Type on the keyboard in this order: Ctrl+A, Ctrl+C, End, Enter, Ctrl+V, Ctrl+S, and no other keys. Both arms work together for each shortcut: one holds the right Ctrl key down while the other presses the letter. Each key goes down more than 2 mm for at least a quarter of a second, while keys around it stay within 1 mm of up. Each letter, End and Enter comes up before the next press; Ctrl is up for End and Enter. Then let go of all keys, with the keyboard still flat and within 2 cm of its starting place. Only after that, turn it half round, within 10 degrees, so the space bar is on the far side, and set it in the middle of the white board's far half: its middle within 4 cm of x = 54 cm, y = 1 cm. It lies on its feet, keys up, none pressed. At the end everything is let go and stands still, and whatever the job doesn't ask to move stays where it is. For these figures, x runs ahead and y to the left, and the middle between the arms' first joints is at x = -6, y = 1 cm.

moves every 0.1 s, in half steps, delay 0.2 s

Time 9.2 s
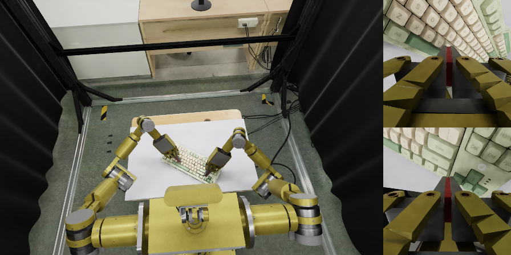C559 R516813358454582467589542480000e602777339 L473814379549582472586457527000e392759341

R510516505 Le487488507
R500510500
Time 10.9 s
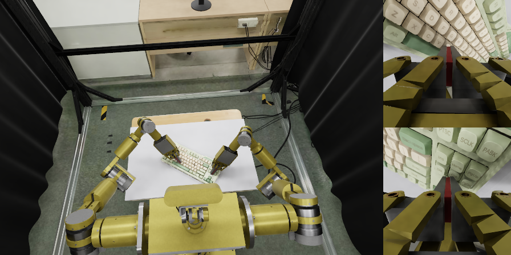C559 R521815360454583467589541480000e605777339 L474815378549582471586457526000e391758341

R431498515
R431512515
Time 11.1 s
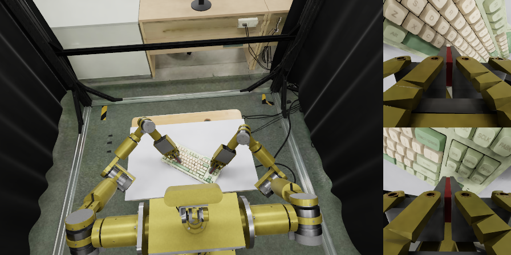C559 R515813361454583468589541480000e601775341 L474815378549582471586457526000e391758341

R462516505
R492514499
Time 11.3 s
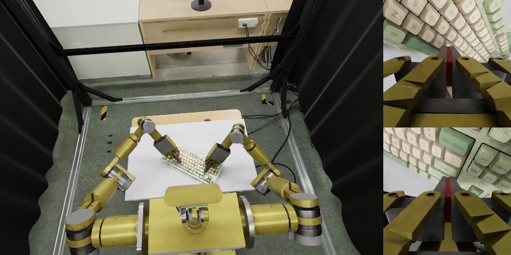C559 R508815363454583468589541479000e596774343 L474815378549582471586457526000e391758341

R502508500
hold
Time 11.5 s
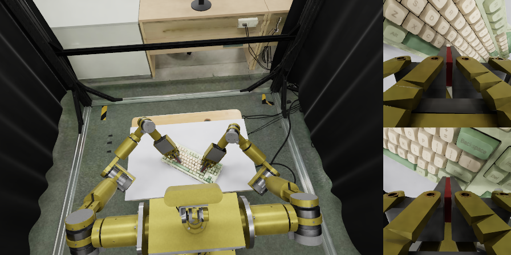C559 R506816363454583468589542480000e594774343 L474815378549582471586457526000e391758341

hold
hold
